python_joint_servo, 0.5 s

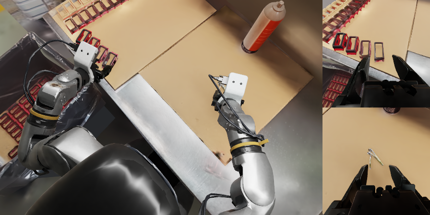R joints -77 -17 80 38 96 30 -21, 390 30 26, 53 29 -80, 50 -87 1, 49. L joints 30 32 50 -32 -48 59 -6, 172 365 54, 72 26 -65, 35 -94 1, 49. Camera 90 7 693, 18 19 -96, 73 -68 0
right.servo_j([-1.345, -0.292, 1.392, 0.655, 1.681, 0.522, -0.362])
right.gripper.move(0.049)
left.servo_j([0.527, 0.567, 0.873, -0.556, -0.833, 1.028, -0.105])
left.gripper.move(0.049)

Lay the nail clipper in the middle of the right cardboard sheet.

right.servo_j([-1.296, -0.406, 1.206, 0.399, 1.684, 0.651, -0.529])
right.gripper.move(0.050)
left.gripper.move(0.050)
